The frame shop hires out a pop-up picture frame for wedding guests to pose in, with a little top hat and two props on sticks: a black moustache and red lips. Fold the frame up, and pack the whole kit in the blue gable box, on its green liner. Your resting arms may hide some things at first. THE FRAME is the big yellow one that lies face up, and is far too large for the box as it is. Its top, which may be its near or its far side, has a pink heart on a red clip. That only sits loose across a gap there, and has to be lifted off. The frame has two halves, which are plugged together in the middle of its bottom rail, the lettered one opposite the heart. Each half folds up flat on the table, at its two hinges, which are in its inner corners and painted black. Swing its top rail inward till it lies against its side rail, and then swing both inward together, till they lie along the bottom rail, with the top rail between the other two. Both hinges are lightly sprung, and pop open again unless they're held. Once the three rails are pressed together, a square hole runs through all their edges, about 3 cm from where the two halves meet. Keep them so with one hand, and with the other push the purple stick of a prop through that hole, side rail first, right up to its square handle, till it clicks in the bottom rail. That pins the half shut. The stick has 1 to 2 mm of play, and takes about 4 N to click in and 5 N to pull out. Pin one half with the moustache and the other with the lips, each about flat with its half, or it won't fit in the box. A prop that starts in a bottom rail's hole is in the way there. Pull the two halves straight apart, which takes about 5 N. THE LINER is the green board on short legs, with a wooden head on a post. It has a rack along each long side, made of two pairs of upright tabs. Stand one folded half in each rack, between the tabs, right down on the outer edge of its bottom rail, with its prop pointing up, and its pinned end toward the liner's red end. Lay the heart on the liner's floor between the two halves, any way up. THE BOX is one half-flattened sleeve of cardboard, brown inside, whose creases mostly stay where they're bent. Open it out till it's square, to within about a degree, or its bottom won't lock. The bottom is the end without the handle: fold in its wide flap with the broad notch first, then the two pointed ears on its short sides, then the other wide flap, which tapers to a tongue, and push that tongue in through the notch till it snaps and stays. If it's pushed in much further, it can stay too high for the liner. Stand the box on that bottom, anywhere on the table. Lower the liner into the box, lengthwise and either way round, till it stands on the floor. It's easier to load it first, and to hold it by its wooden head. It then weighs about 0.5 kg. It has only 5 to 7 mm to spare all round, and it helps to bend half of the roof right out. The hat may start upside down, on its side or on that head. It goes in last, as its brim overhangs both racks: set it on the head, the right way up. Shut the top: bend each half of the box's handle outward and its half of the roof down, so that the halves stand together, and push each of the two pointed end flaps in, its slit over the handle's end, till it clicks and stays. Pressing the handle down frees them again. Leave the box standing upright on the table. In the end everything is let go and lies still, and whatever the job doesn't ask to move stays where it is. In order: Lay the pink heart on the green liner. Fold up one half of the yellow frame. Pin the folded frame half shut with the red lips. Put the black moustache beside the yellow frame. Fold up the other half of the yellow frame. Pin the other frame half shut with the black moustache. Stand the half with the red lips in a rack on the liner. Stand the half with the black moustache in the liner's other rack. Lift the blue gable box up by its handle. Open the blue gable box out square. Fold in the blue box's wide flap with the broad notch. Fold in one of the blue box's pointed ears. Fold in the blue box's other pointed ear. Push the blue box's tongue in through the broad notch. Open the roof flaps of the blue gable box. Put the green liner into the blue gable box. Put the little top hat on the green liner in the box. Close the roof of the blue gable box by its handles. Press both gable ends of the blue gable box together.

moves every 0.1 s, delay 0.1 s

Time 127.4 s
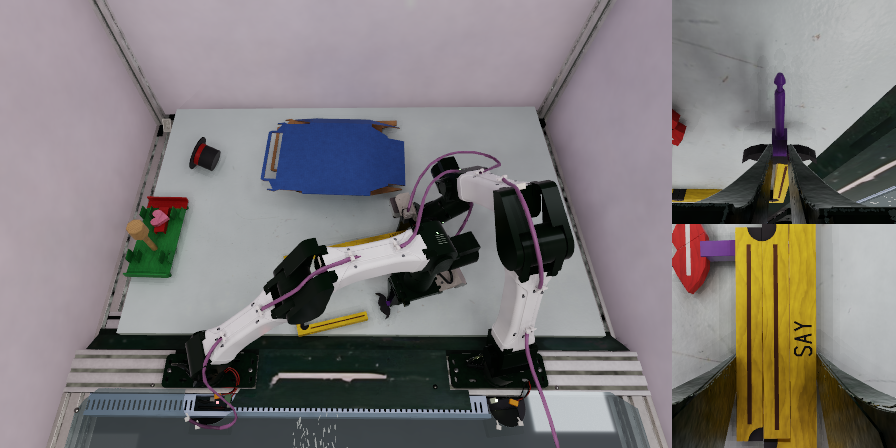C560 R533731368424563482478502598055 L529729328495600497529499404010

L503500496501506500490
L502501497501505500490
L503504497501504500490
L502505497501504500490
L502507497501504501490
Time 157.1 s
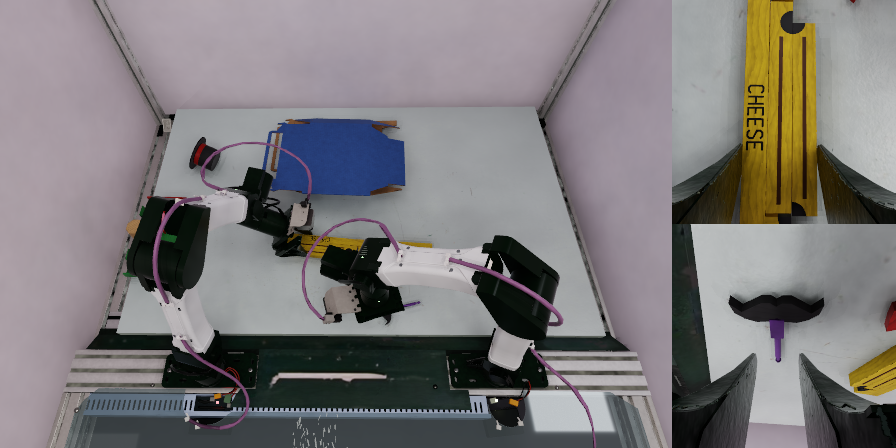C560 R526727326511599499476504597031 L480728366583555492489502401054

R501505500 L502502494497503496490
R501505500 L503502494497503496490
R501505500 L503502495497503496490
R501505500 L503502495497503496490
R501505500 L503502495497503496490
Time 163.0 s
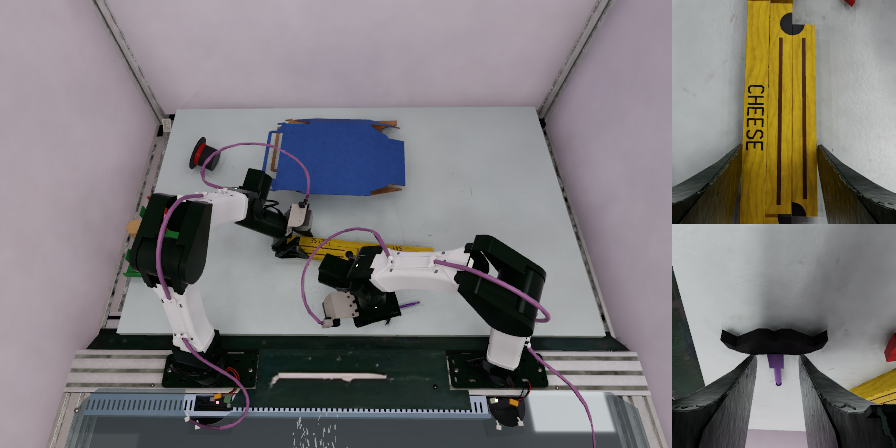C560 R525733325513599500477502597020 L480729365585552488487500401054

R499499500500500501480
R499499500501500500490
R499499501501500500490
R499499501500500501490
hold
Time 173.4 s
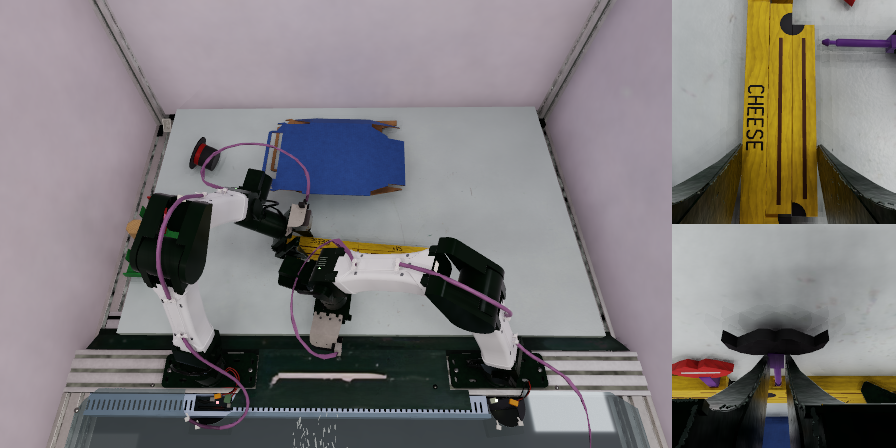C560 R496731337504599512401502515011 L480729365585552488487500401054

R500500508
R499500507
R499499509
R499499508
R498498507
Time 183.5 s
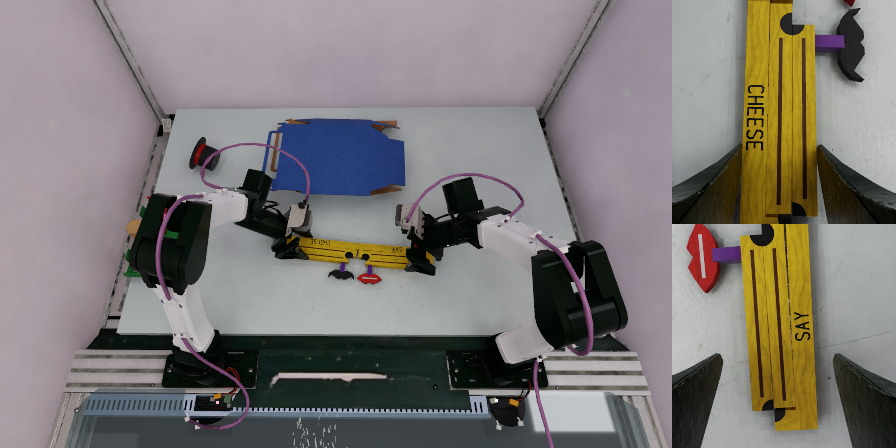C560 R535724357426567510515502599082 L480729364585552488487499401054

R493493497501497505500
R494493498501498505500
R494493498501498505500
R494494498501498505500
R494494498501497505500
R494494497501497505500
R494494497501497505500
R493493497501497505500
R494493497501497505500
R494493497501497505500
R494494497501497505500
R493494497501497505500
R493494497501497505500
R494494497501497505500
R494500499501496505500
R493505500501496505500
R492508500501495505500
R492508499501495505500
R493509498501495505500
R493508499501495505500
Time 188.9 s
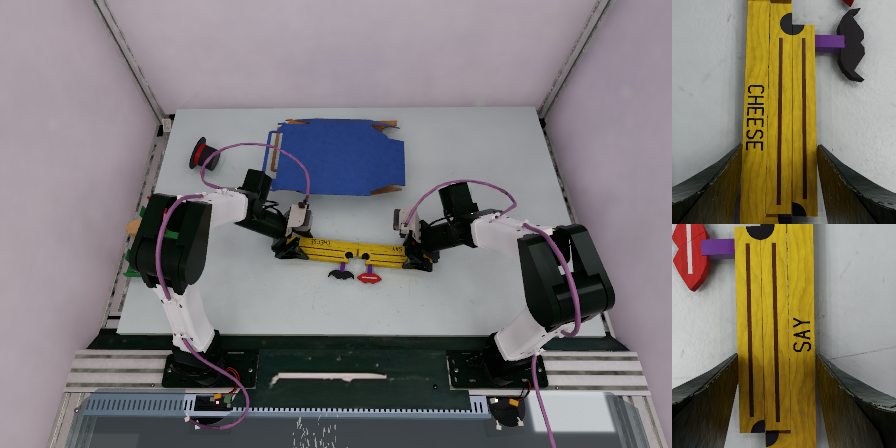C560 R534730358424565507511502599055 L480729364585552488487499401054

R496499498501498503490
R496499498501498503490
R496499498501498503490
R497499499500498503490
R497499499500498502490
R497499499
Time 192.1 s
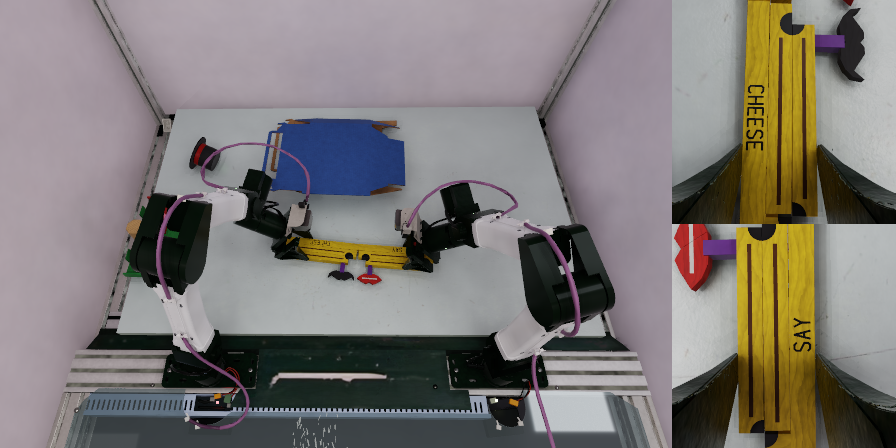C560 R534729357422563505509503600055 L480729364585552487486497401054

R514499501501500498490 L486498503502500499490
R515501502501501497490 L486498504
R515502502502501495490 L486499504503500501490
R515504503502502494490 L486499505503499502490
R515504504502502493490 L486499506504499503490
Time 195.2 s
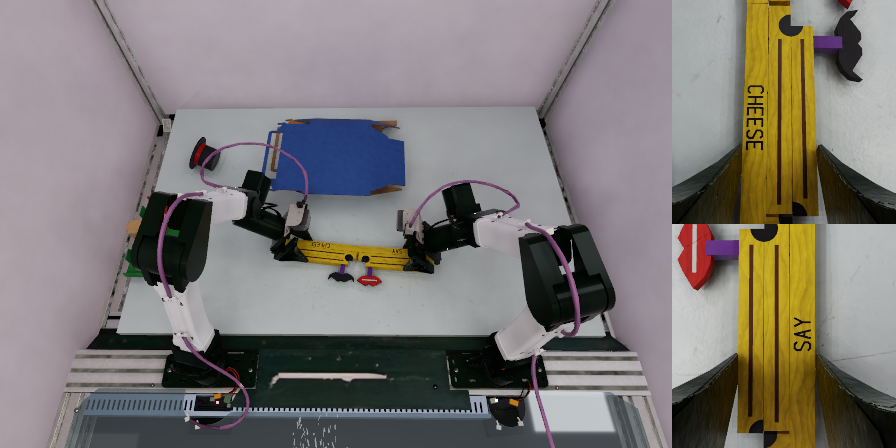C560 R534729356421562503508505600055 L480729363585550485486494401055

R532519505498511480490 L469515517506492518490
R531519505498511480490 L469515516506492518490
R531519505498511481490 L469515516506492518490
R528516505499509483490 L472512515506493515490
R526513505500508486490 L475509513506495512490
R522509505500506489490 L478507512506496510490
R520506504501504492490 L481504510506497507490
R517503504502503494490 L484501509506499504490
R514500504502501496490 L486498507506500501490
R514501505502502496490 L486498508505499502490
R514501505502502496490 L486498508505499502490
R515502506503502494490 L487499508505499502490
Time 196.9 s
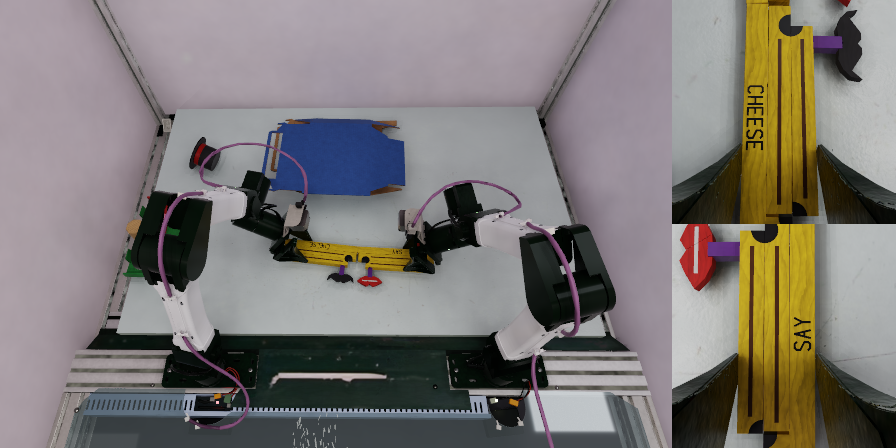C560 R534728356420560502507506600055 L480728362586549484485494401055

R515503507503503493490 L487499509506498503490
R515503507503503494490 L487499509506498503490
R515503507503503493490 L487499509506498503490
R515503507503503493490 L487499509506498503490
R515503507503503493490 L487499509506498503490
R515503507503503493490 L487499509506498503490
R515503507503503493490 L487499509506498503490
R506502508503503493490 L496497508506498503490
R497500509503503493490 L505496507506498503490
R497500509503503494490 L504496507506498503490
R499500510504503494490 L503496507506499502490
R500499510504502495490 L501495508507499502490
R500498510504502495490 L501495508507499502490
R505502510503504493490 L496499510507498504490
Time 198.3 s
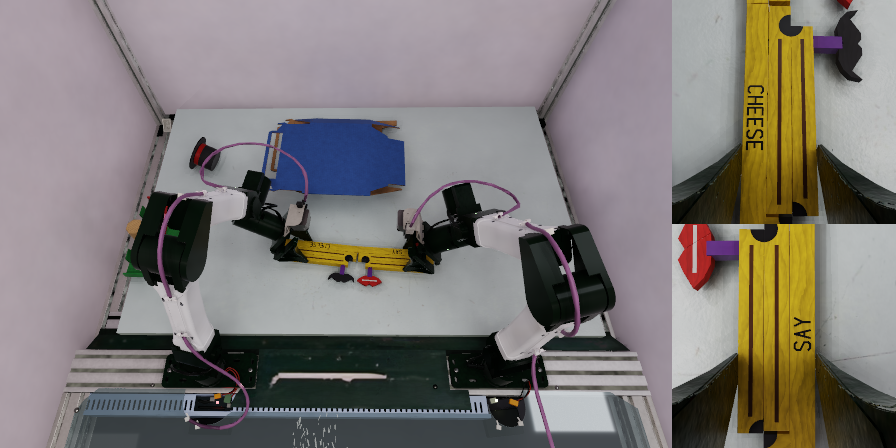C560 R534729356421562503508506599055 L480728362585550484486493401055

R510505510503505490490 L491502512507497507490
R515509510502507488490 L486505514507495509490
R520512510501508486490 L482508515507494512490
R525515509500510484490 L478511516507494514490
R529517508499511482490 L473513517507493517490
R534520507499512479490 L468516518508492519490
R538523506498513477490 L463519520508491521490
R538523505498513477490 L463519520508491521490
R538523505498512477490 L463519519507491521490
R538523505498512477490 L463519519507491521490
R537523505498512477490 L463519519507491521490
R533519505499510481490 L467515518507492518490
R529515505500508484490 L471512516507494514490
R525511505501507487490 L475508514507496511490
R521507505501505490490 L479505512507497508490
R518504505502503494490 L483502510507499505490
R514500505503501497490 L487498508506500501490
R514501505503502496490 L487498509506499502490
R514501506503502495490 L486498509506499502490
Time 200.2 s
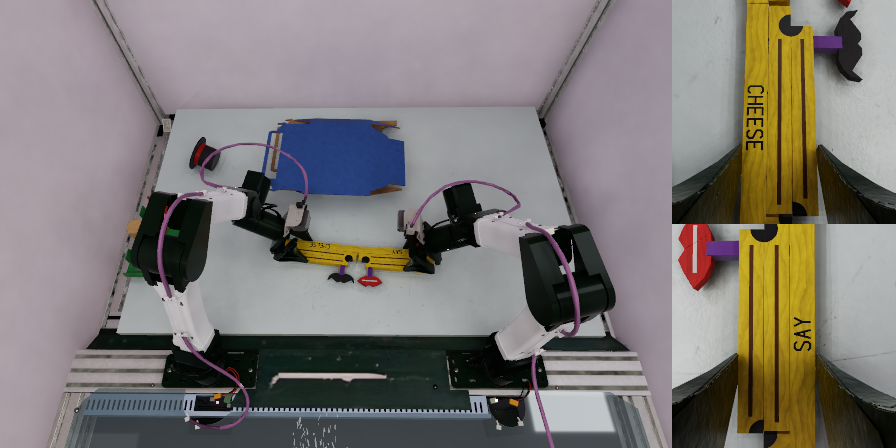C560 R534729356420560503507505600055 L480728362586549484485494401055

R514503506503502494490 L486499509506499503490
R514503506503502494490 L487499509506499503490
R515503506503502494490 L487499509506499503490
R515503507503503494490 L487499509506499503490
R515503507503503494490 L487499509506499503490
R514503506503503494490 L487499510506499503490
R514503507503503494490 L487499510506499503490
R515503507503503494490 L487499510506499503490
R515503507503503493490 L487499510506498503490
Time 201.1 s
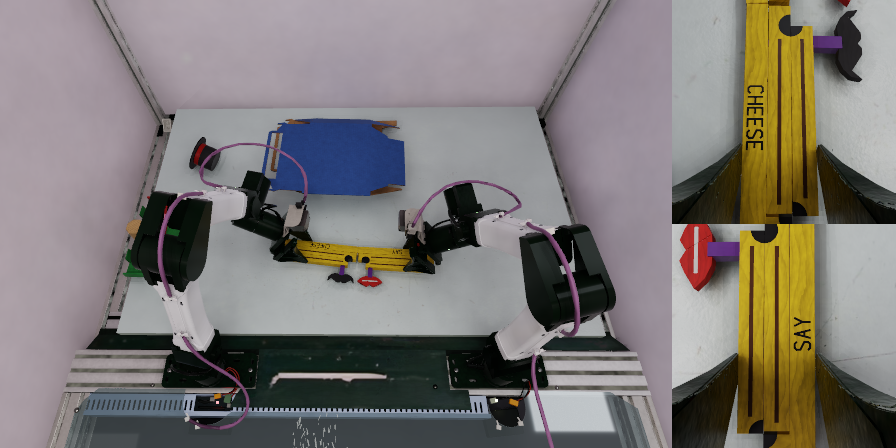C560 R534729356420560502507506600055 L480728362586549484485494401055

R514503507503503493490 L487499510506498503490
R514503507503503493490 L487499510506498503490
R515503507503503493490 L487499510506498503490
R515503507503503493490 L487499510506498503490
R512501506503503495490 L489498508505498502490
R509500505502503496490 L492497506504498502490
R506498504502503497490 L494496505503497501490
R503497504501504498490 L497495503502497501490
R501495503501504499490 L499494501501496500490
R498494502501504500490 L501494499501496500490
R498493502501503500490 L501494499501497500490
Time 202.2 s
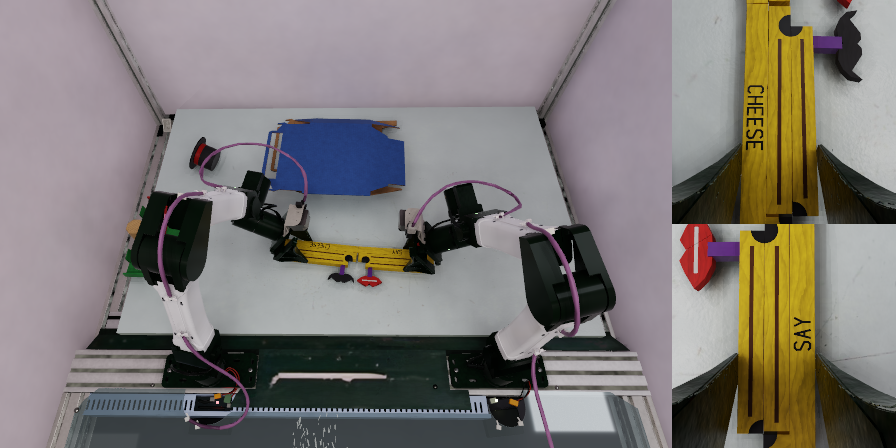C560 R534729356420560503509507599055 L480728362586549485486493401055

R500492503501503500490 L500494500
R500492504502503500490 L499494501
R500492504502503500490 L499494501
R500492504502503500490 L499494501
R500492504502503500490 L500494501
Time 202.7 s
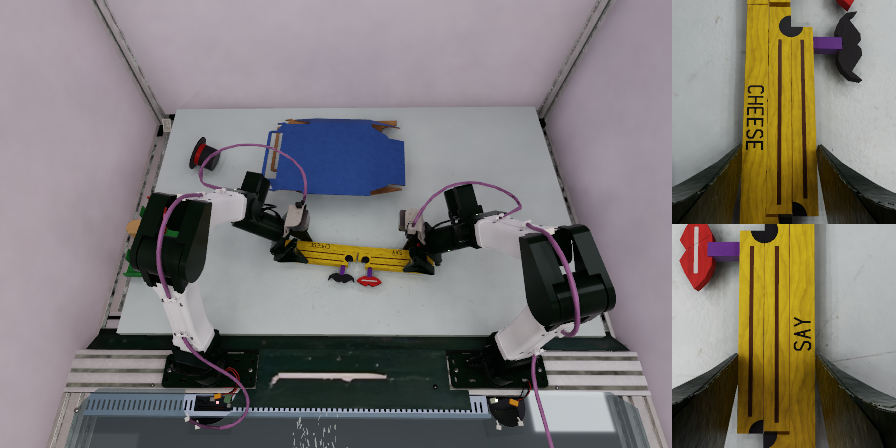C560 R534729356420559503509507599055 L480728362586549485487493401054

R503494504501504498490 L496496502501497502490
R507496504501505496490 L493498503501496503490
R510498505501505495490 L490500504501496505490
R513501505500506493490 L488501504501495506490
R515502504500507492490 L486503505501495507490
R516504504500507491490 L483504505501494508490
R517505504500508490490 L482505506501494509490
R520506504499508489490 L480506507501494510490
R522508504499509488490 L477508507501493511490
R524509504499510487490 L476509508501493512490
R524509504499510488490 L476509508501493512490
R523508504499509488490 L476509508501493512490
R523508504499509488490 L476509507501493512490
R523508504498509488490 L476509508501493512490
R523508504498509488490 L476509508501493512490
R523508504498509488490 L476509508501493512490
R523508504498509488490 L476509508502493512490
R523508504498509488490 L476509508501493512490
R521508504499509488490 L476509507501493512490
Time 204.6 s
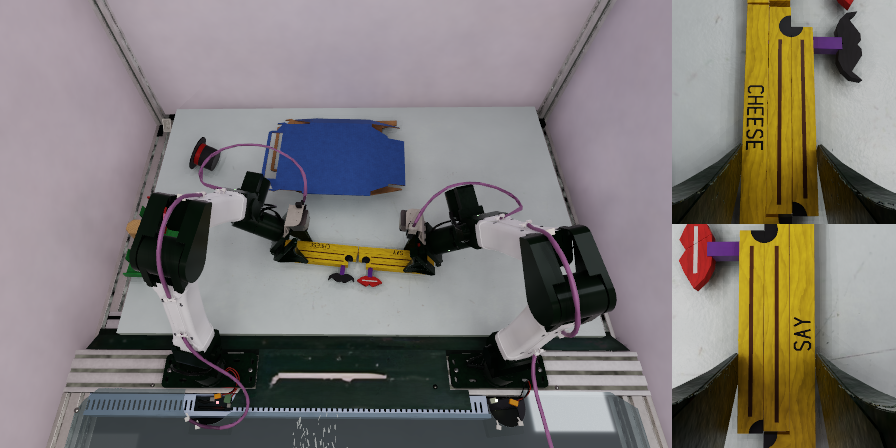C560 R536729355420560504512509599055 L479728362586549485488492401054

R516508505501507489490 L478509507502493512490
R511507506502505491490 L479509506502494511490
R506507503501503494490 L479509506502494511490
R503507501500502495490 L479509506502494511490
R503507501500501495490 L479509506502494511490
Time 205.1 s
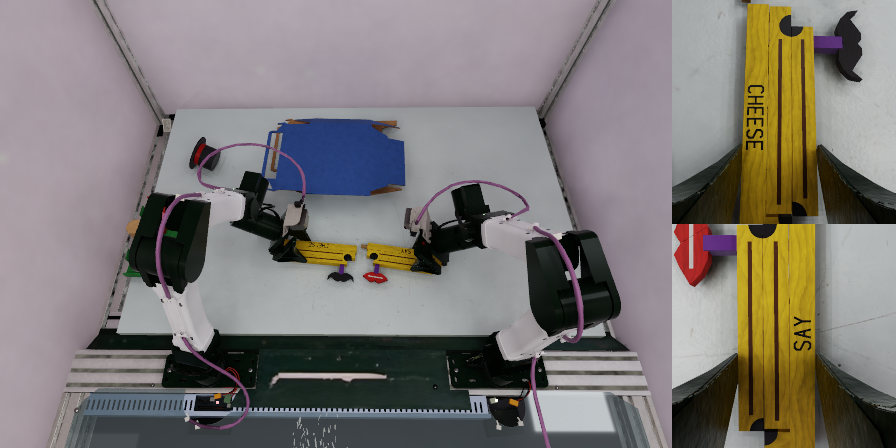C560 R540730356424565508517508598055 L479728362586549486488492401054

R503507501501501495490 L479509506502494511490
R503507501501501495490 L479509506502494511490
R503507501501501495490 L479509506502494511490
R503506501501501495490 L479509506502494511490
R502506501501501496490 L479509506502494511490
R502506501501501496490 L479509506502494511490
R502506501501501496490 L479509506502494511490
R502507501501501495490 L479509506502494511490
R500500500500500500490 L500500500500500500490
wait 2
L498501501
L498501501
L498501501
R499496499 L498501501500500501524
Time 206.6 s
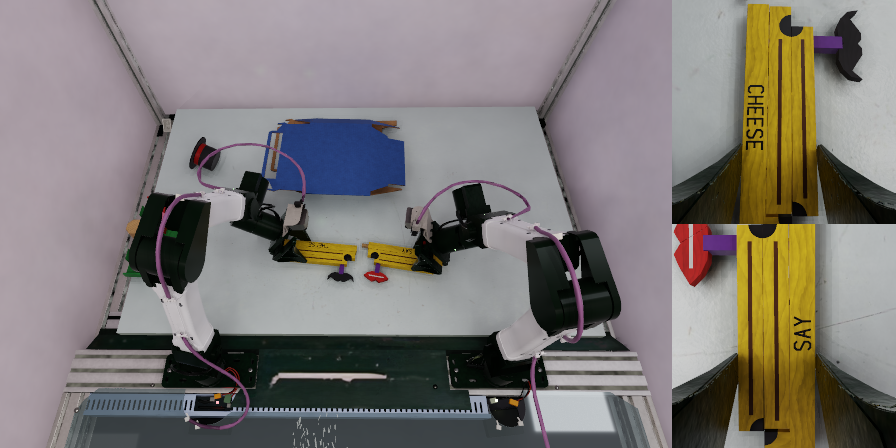C560 R540730357424565509518508598055 L479728362586549486488492401054

R499491500 L498501501500500501524
R500486500 L498501501500500501523
R500481500 L501496505503500499500
R497460502 L501477506503497500500
R494438504502499502490 L501456505502495500500
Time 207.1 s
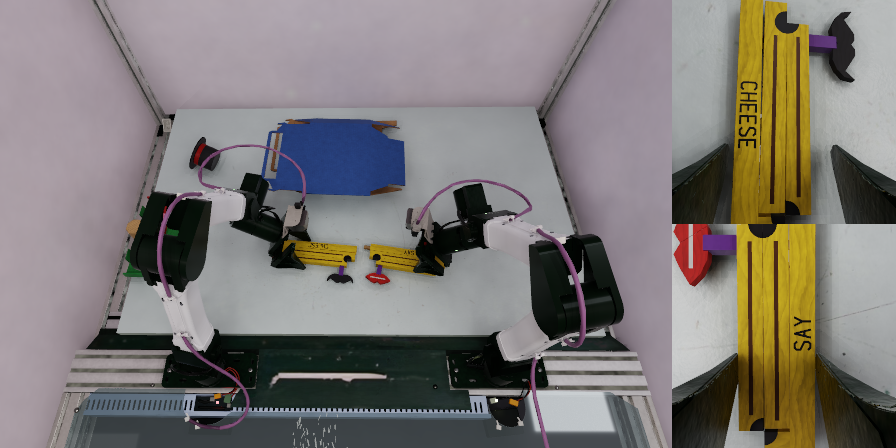C560 R542728354427568507519511598055 L479729361585549484488489401077

R487432506500503509490 L501447504499488500469
R482436505496508516490 L503439506498482498469
R476451498490511520490 L507436509498477495477
R470459494485512524490 L508441506496475494500
R464458496486512527490 L509445507496474494500
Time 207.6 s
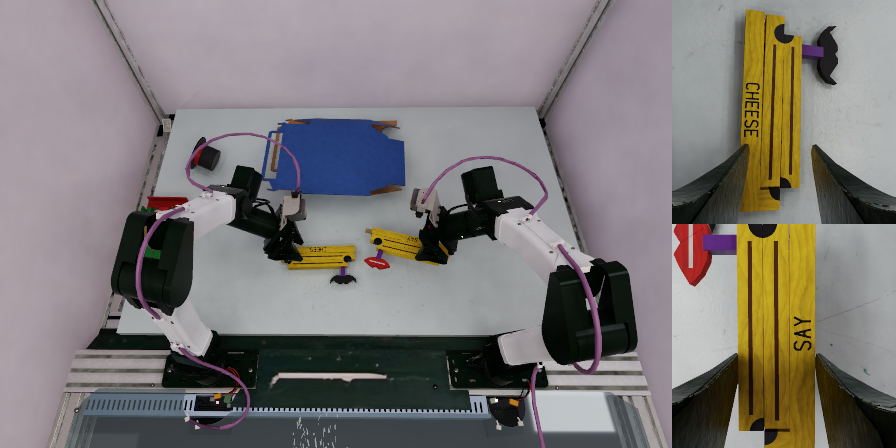C560 R540712356424564513531518593055 L476717358584555495510476403047

R460456498489512529490 L510445508497474494500
R456458497490511529490 L510444508498474493500
R454458497490510529490 L510443508498474493500
R453457499491511529490 L509443507498474493500
R455455500492511529490 L509444506498474493500
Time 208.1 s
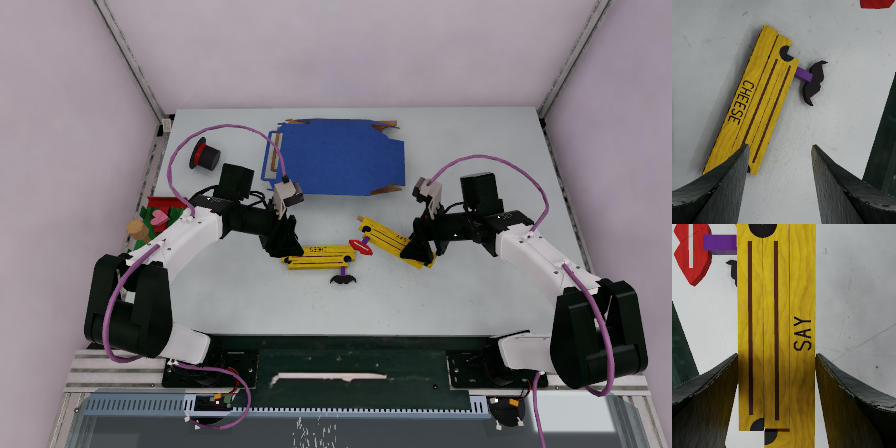C560 R530705354416549521545542579055 L476705357580558514541464416047

R456453501493511529490 L508444505498474493500
R458452503494512528490 L508443505498474493500
R459451505495514527490 L507441504498474493500
R460451505496515527490 L507438505499474493500
R461450506496515527490 L507434505500473493500
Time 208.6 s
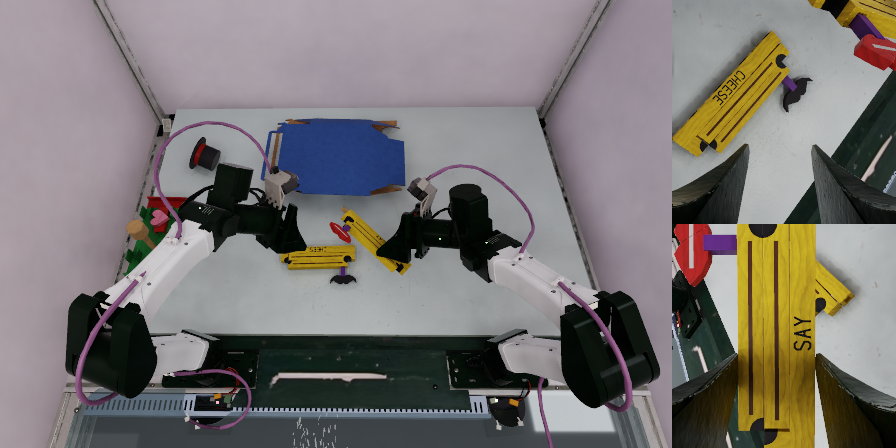C560 R516699351411533531545567559055 L477694354570564531567455442047

R463448506497516527490 L506434505500473493500
R467449508499515525490 L505435503500473493500
R471451507500514523490 L504436503499472493500
R478454508503511521490 L503437501499472493500
R483457507504509519490 L503437500499472493500
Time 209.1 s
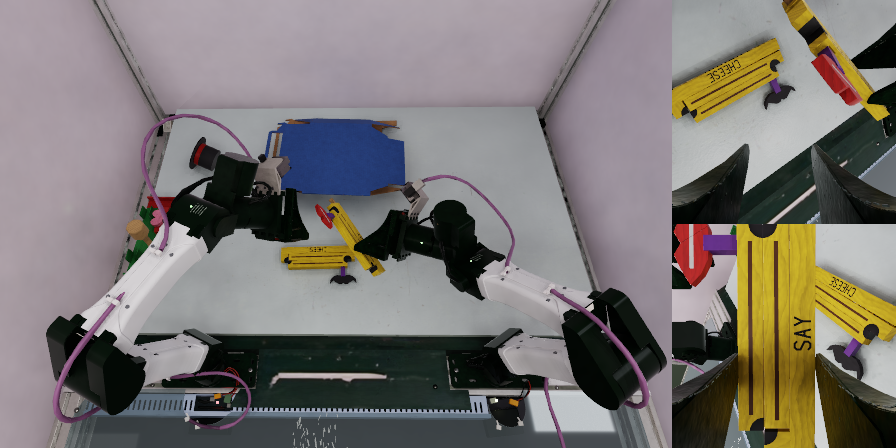C560 R507694350413524542543580543055 L477683353557571542582453468047

R487461506506506516490 L502438500499472492500
R488464504507503513490 L502439499499472492500
R490466503509501512490 L502442500498471492500
R491467502510500510490 L502446500497471493500
R491468501511499510490 L505449502496471493500
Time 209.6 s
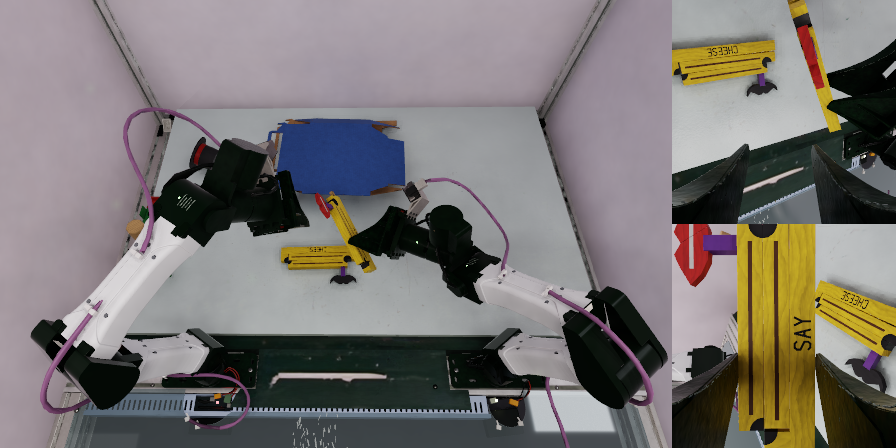C560 R506692352415521548541584537055 L477668350541576550588453500047

R491469500511498509490 L506450503496471493500
R491469499511497509490 L509466509499477493500
R491469499511497509490 L510481513501484492500
R491469499511497509490 L510492514504489492500
R491469499511497509490 L512491516506493491500
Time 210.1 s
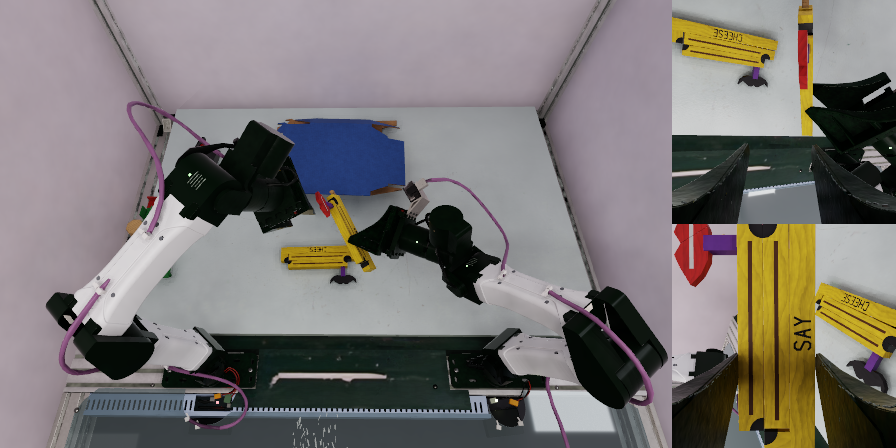C560 R506691352415521549541584536055 L479664351526583550587457525047

R491470499511497509490 L514490516508496491500
R491470499511497509490 L515487516509498490500
R492471500510498509490 L516485516510500489500
R493473500509498508490 L516484516511500489500
R493474500509498508490 L517483516511500489500
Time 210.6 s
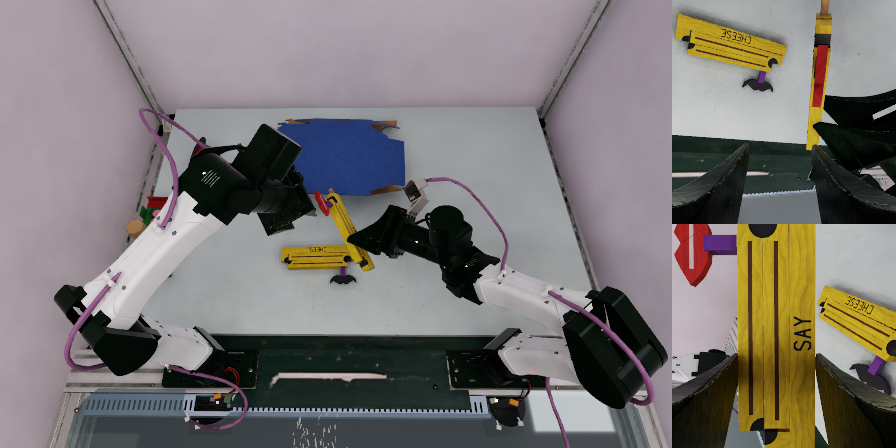C560 R505690352415519549540584538055 L480668352523584549587460529047

R494474500509498507490 L517482516511500489500
R493475500509498507490 L517481516511500489500
R493475500509498507490 L516480515511501489500
R494474500509498507490 L514479513510501489500
R494475500509498507490 L514477512510501489500
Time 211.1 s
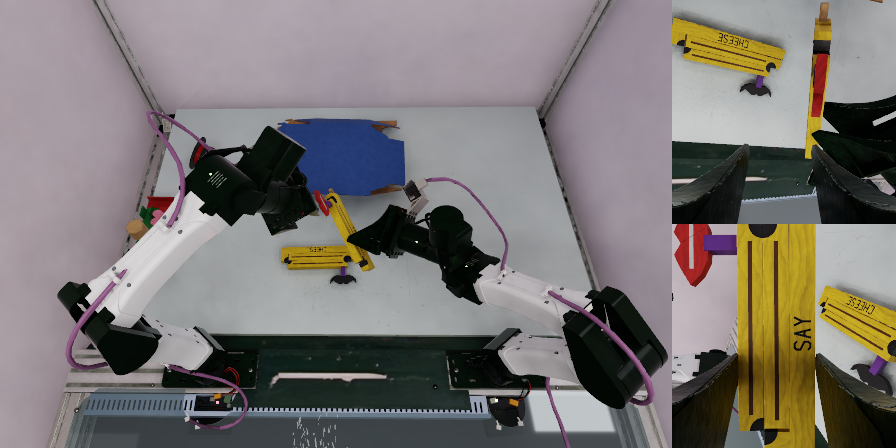C560 R505690352415519549540584538055 L481670354523584550586459529047

R494474500509498507490 L513476511510501489500
R494475500509498507490 L513476511510501489500
R494475500509498507490 L513477511510501489500
R494475500509498507490 L513477511510501489500
R494475500509498507490 L513477511510501489500
R494475500509498507490 L513476511510501489500
R494475500509498507490 L513476511510501489500
R495477501508498506490 L512477510509501490500
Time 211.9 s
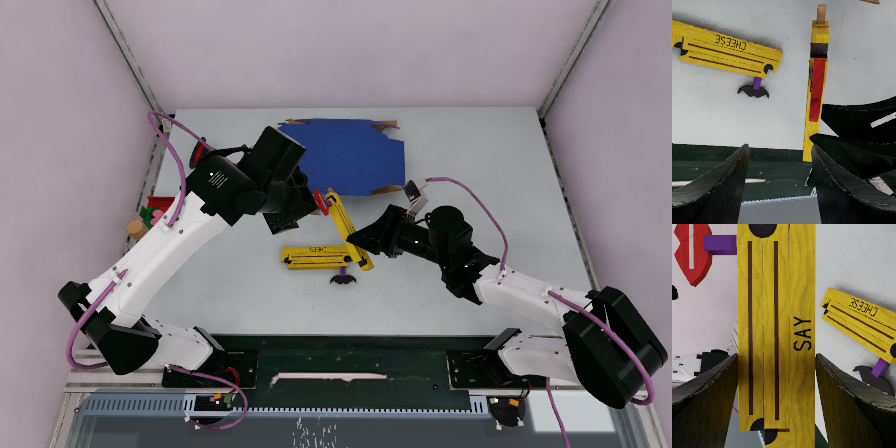C560 R505689352414516549538583540055 L481670354524583551586458529047

R496481501507499505490 L511478509509501490500
R497484501505499504490 L510478508508501491500
R497485501505499504490 L510478508508501491500
R498486501505499504490 L510479508508501491500
R498486501505499504490 L510479508508501491500
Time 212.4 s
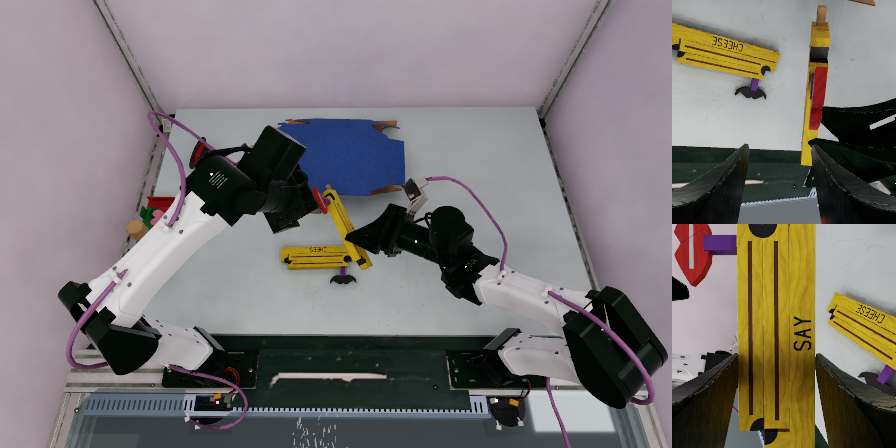C560 R504687352414514549537583542055 L482670355524583551586458529047

R498487501504499504490 L510479508508501491500
R498488501504499503490 L510479508508501491500
R498488501504499503490 L510479508508501491500
R498488500504499503490 L510479507508501491500
R498489501504499503490 L508481505507501492500
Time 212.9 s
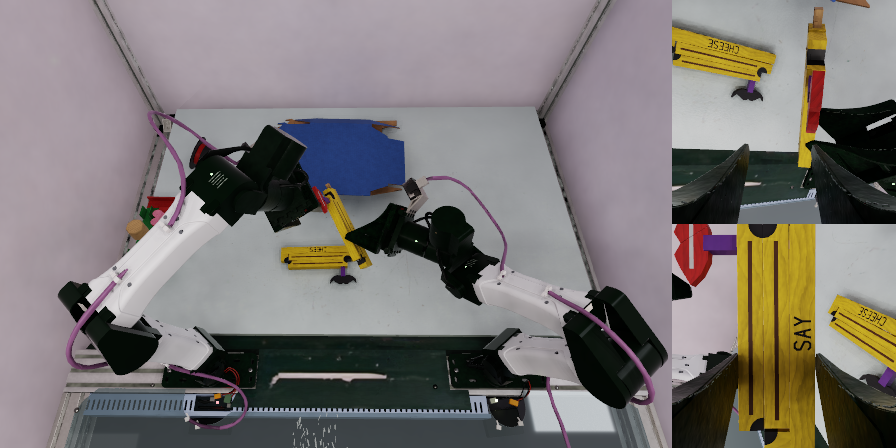C560 R504687352414513549536583542055 L483669356526581553585455528047

R498489501504499503490 L506484503506501494500
R498489500504499503490 L504488502504500495500
R498489501504499503490 L504490502503500496500
R498489501503499503490 L503491501503500496500
R498489501504499503490 L503491501502501497500
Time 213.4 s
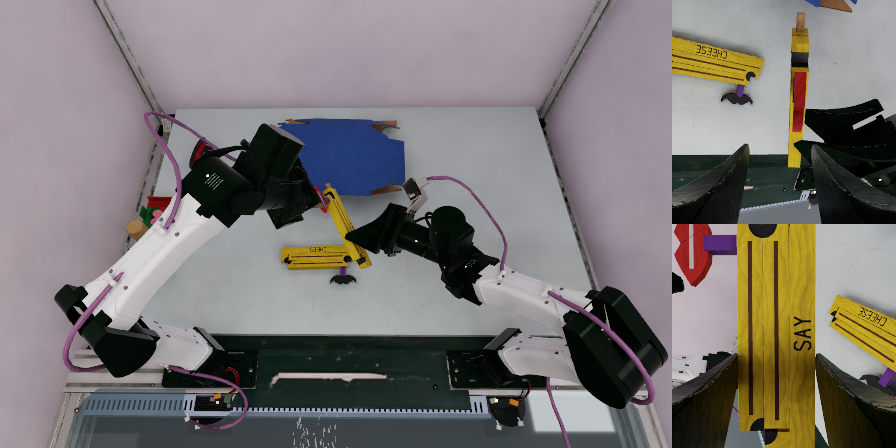C560 R504687352414513549536583542055 L483667356528579555584452526047

R498489500504499503490 L503491501502501497500
R498489500503499503490 L503491501502500497500
R498489500503499503490 L503491501503500497500
R498489500503499503490 L503492501502500497500
R498489500504499503490 L503492501502500497500
R498489500504499503490 L503492501502500497500
R498490500503499502490 L503492501503500497500
R498491500503499502490 L503491501503500497500
R499491500503499502490 L503492501502500497500
R499491500503499502490 L502492500502500497500
R498491500503499502490 L502492500502501497500
R498491500503499502490 L502492500502501497500
R498491500503499502490 L502492500502501497500
R499491500503499502490 L502492501502500497500
R499491500503499502490 L502492501502500497500
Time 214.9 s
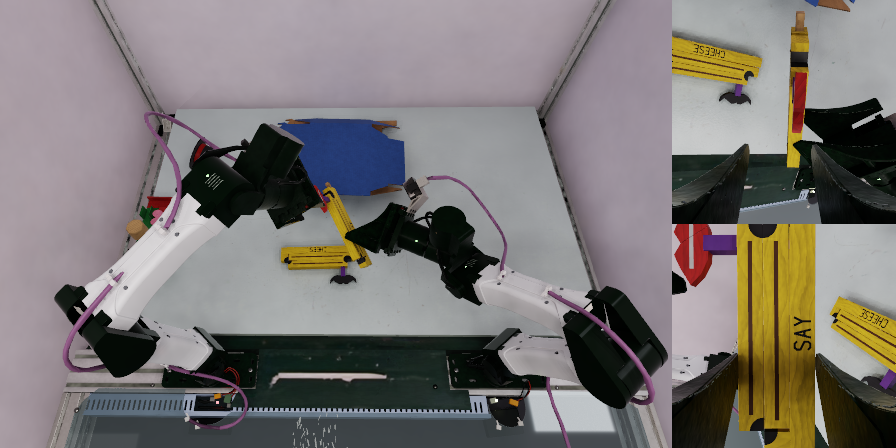C560 R504686352414512549536583543055 L484666356529579555583451526047

R498491500503499502490 L501492501502500498500
R499492500503499502490 L501493501502500498500
R499492500503499502490 L501493501502500498500
R499492500503499502490 L501493501502500498500
R499492500 L501493501502500498500
R499493500 L501493501502500498500
R499493500 L501493501502500498500
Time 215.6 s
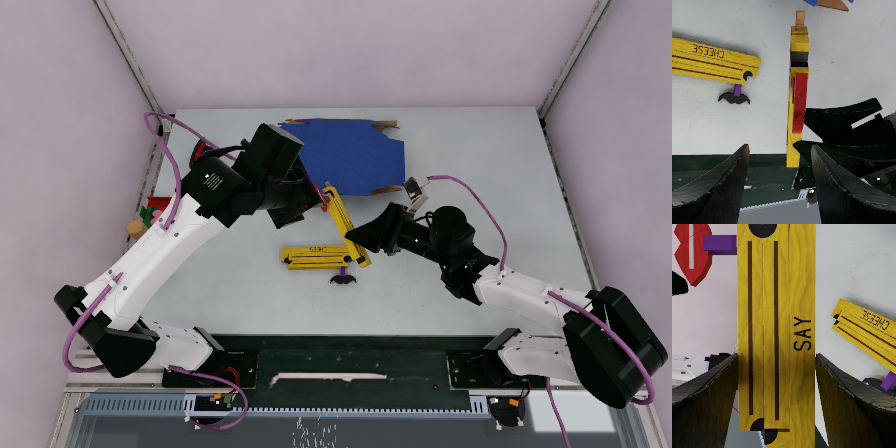C560 R504686352414511549535583543055 L484666356529578555583451526047

R499493500 L501494501
R499493500 L501496501
R499494500 L501498501
R499493500
R499494500
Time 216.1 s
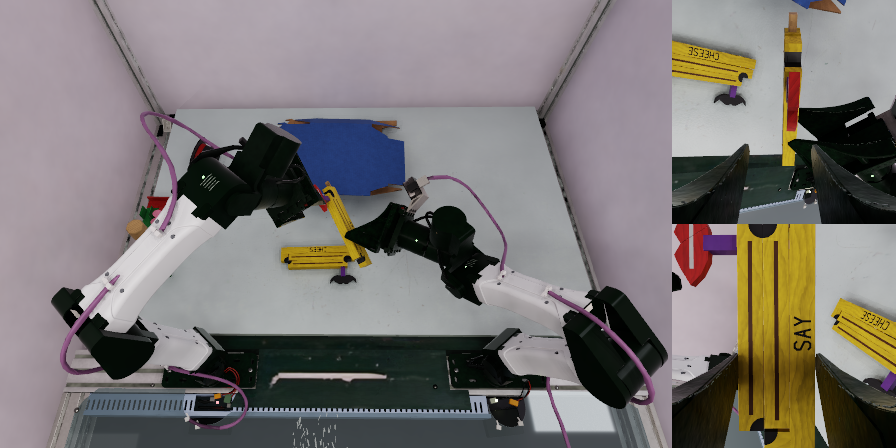C560 R504685352413511549535583544055 L484664357531576557582449525047

R499494500
R499494500
R499494500 L500499500
R499494500 L500499500500500499500
R499494500
R499495500
R499496500 L499502500
R500496501 L498502500
R500496501 L498502500
R499496501 L498503500
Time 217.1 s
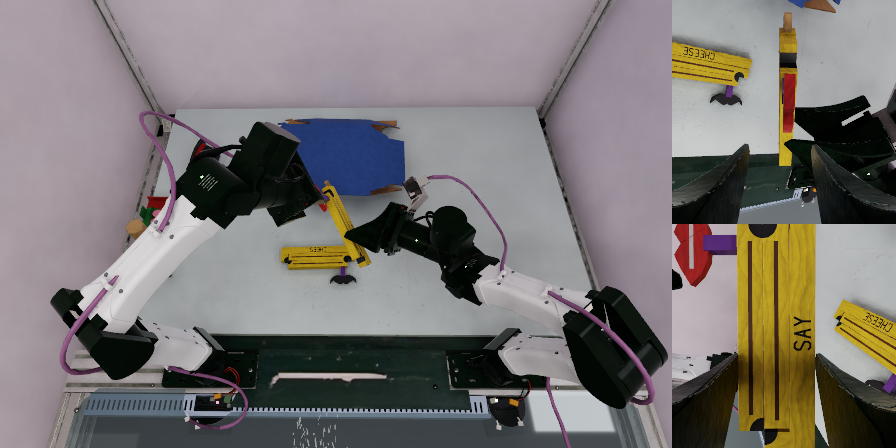C560 R504685352413510548534583544055 L485663356532576557582448524047

R499496501 L498503500
R500496501 L498503500
R500496501 L498504500
R500497501 L498504500
R500497501 L498504500
R500496501 L498504500
R500497501 L498504500
R500497501 L498504500
R500497501 L504510508
R500497501 L510517516
R500497501 L514524520498500501500
R500497501 L516532520497501502500
R500497501 L515535517496501503500
R500497501 L510527512497501503500
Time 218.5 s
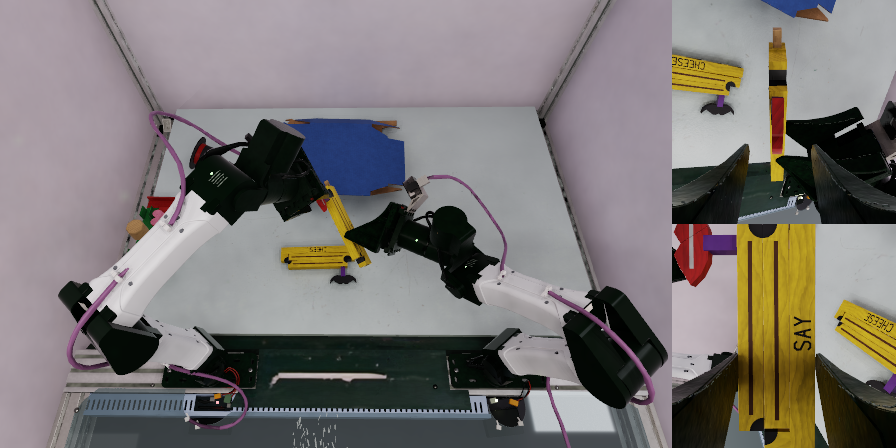C560 R504685352413510548534583545055 L488668361533575557581446525047

R500497501 L508521510
R500497501 L507520509
R500497501 L506523508498501503500
R500498501 L506525508497501503500
R500497501 L506525507497501503500
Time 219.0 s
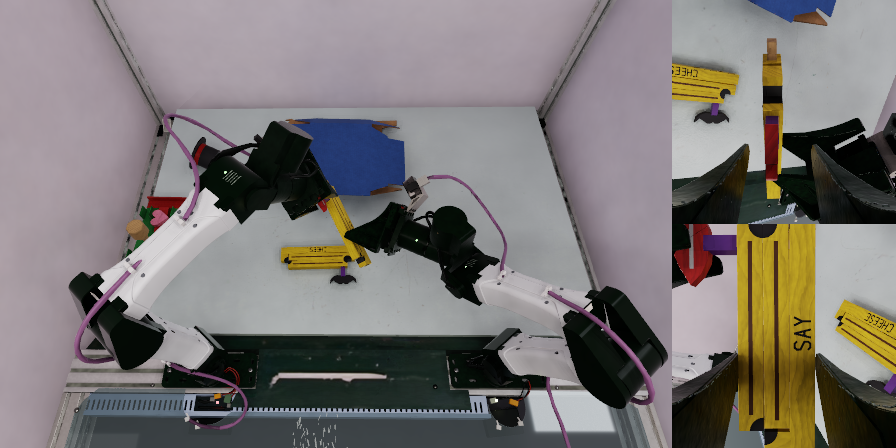C560 R504685352413510548534583545055 L490670364533575558580445524047

R500497501 L505523507497501503500
R500498501 L505522506498501503500
R500498501 L504521505497501504500
R500498501 L503520504497501504500
R500498501 L502519504497501504500
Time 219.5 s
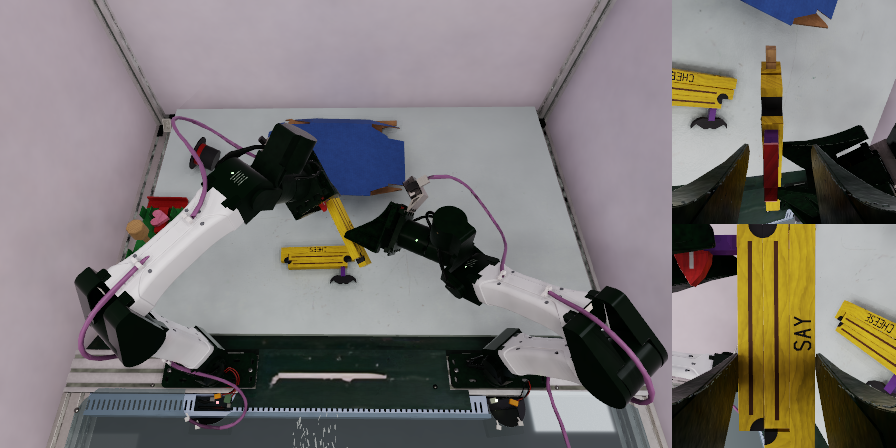C560 R504685352413509548534583545055 L492673365534574558580445524047

R500498501 L501517503497501504500
R500498501 L501516502498501504500
R500498501 L500517501497501504500
R500498501 L500517501497501504500
R500498501 L500517501497501504500
R500498501 L500517501497501504500
R500498501 L500517501497501504500
L500517501497501504500
R500498501 L500518501497501504500
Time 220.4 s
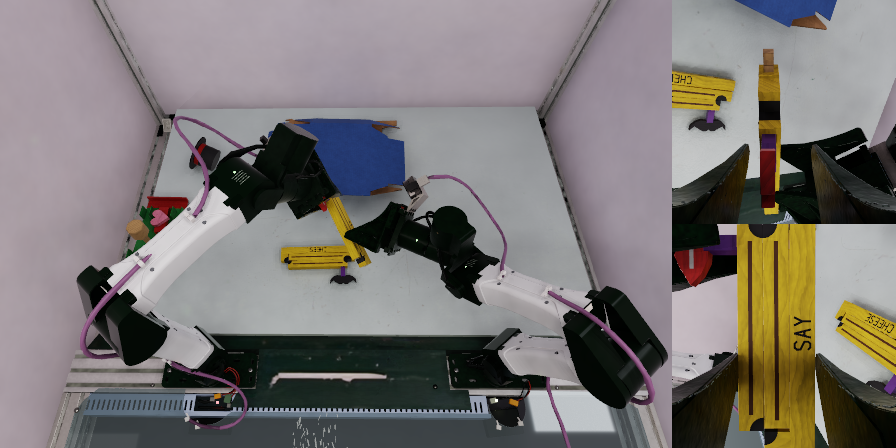C560 R504684352413509548534583545055 L492673366534574558580445524047

L500516501497501504500
L500511500498501503500
L500505500
L499504500
L499504500
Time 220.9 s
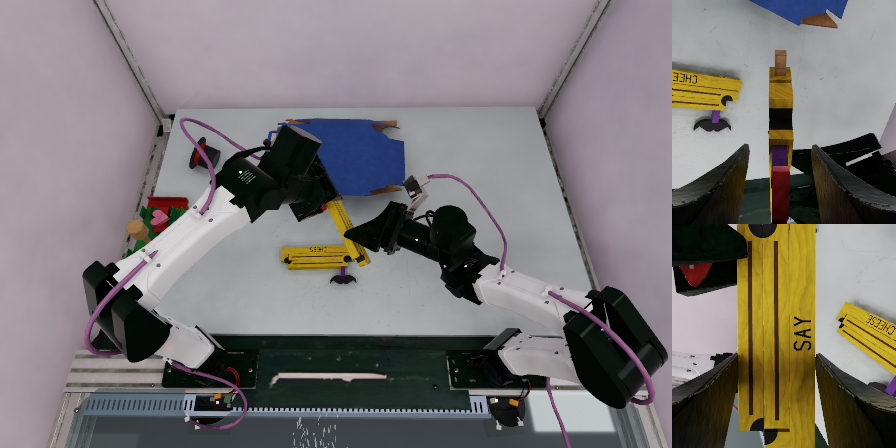C560 R503684352413509548533583545055 L492676366532576556581447525047

L499503500
L499503500
L499503500
L499503500
L499503500
L500503500
L500503499
L500503499
L500503499
L500503499
L501504500
L501505501
L501504501
L501504501
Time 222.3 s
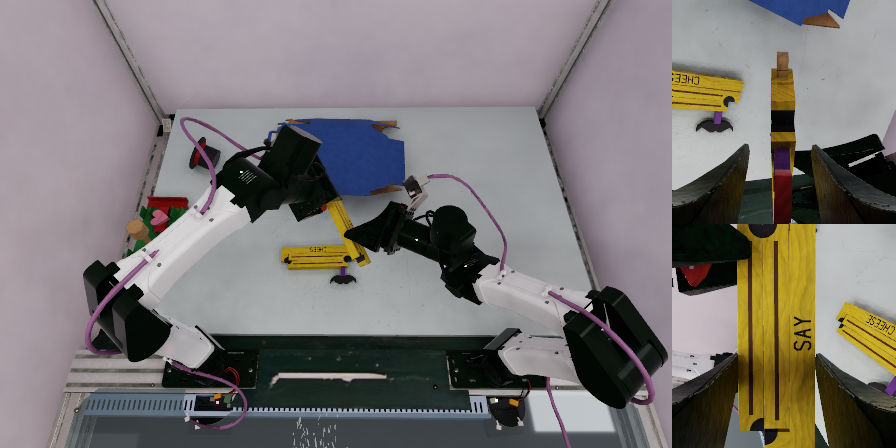C560 R503684352413509548533583545055 L492677366532576556582448525047

L501502501500500500460
L501502500500500500460
L501502500500500500465
L500502500500500501484
L500502500499500501484
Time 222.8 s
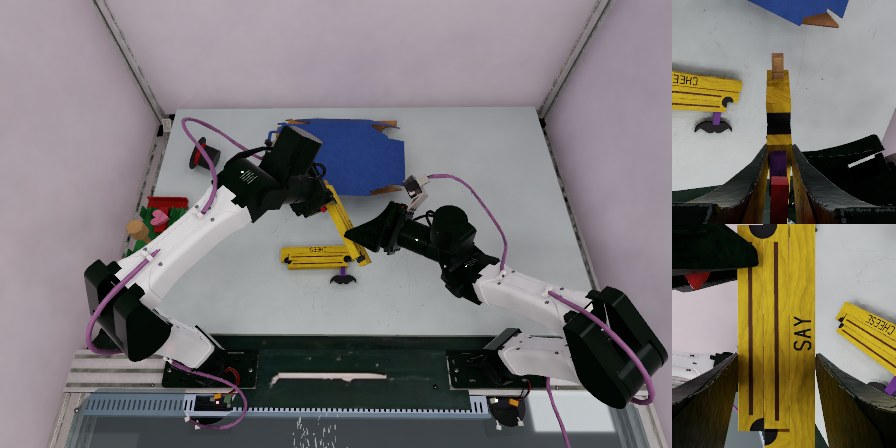C560 R503684352413509548533583545055 L492677366533576556582447524016

L500502500499500501484
L499502500
L499502500
L499502500
L499502500
L499502500
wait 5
R500499500500500500529
